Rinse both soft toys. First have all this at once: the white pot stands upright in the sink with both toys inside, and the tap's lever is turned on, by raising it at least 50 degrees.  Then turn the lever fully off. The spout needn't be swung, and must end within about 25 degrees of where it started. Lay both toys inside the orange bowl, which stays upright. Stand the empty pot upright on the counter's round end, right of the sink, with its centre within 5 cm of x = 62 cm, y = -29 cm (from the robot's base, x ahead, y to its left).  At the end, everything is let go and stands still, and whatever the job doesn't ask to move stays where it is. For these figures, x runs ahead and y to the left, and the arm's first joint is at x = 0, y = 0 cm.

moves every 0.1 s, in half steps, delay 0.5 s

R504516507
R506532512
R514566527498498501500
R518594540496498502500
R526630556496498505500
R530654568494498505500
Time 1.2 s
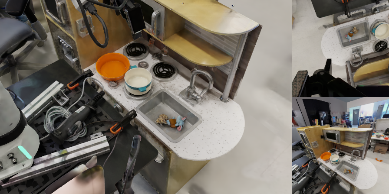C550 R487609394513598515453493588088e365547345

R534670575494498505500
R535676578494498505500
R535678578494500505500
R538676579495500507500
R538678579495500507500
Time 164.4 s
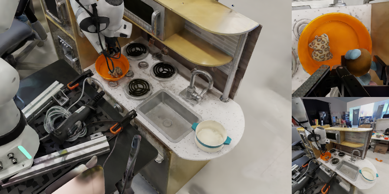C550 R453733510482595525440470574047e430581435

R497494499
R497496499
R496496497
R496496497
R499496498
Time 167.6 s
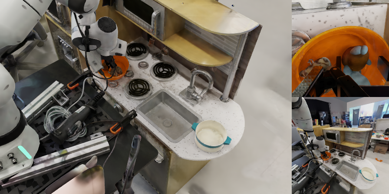C550 R448754512486593534441464572061e442601436

R505468488
R510442479
R512418471
R517398462495498498512
R521390458488498499512
R522392455484498499520
R524398454481498498511
R513414460482500500515
R506432463485502501506
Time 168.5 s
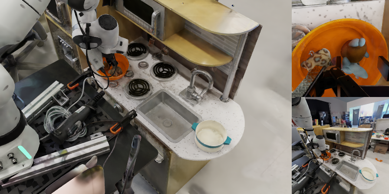C550 R451749512487593535440464572062e442597435

R497454468487502502500
R494472470490502503500
R491482473493504504500
R491484478493504504500
R492484479493504504500
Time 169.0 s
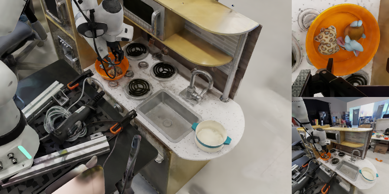C550 R457734509489595530437469572086e435583433

R492482484495502503500
R491482487
R491486491
R495492494
R498498496
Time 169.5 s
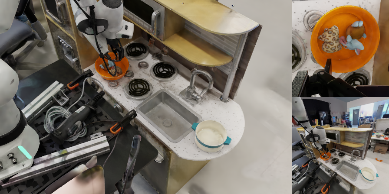C550 R458731507489595528438472573088e432579433

hold
R503504501
R502504504
R502504504
R502504504
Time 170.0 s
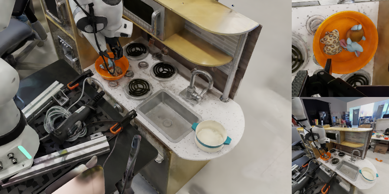C550 R457729505488596526438472574088e430576432

R502504504
R502504504
R502504504
R502504504
R502504504
R502504504
R502504504
R502504504
R502504504
R502502504
R502502504
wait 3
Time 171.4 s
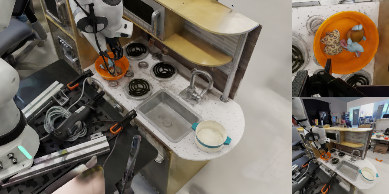C550 R457729505488596526438473574088e430577432

done
